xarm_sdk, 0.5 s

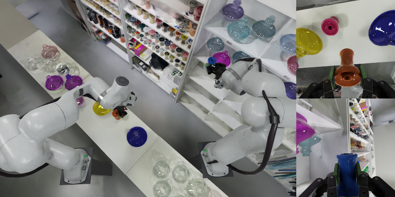R 584 -487 246, 86 30 -41, -33 94 0, 37. L 250 169 223, -13 23 -97, -78 -63 -4, 54. Camera -149 -26 1308, 41 -1 -91, -4 -100 -1
right.set_servo_cartesian([583.5, -487.1, 246.2, -179.5, 65.7, -160.1])
right.set_gripper_position(364)
left.set_servo_cartesian([249.9, 169.4, 223.2, -177.6, 14.9, -50.6])
left.set_gripper_position(522)

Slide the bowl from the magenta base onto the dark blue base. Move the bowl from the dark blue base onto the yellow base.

right.set_servo_cartesian([455.8, -337.6, 238.5, -179.4, 67.9, -127.2])
right.set_gripper_position(4)
left.set_servo_cartesian([351.4, 286.3, 221.4, -179.6, 13.0, -26.0])
left.set_gripper_position(136)
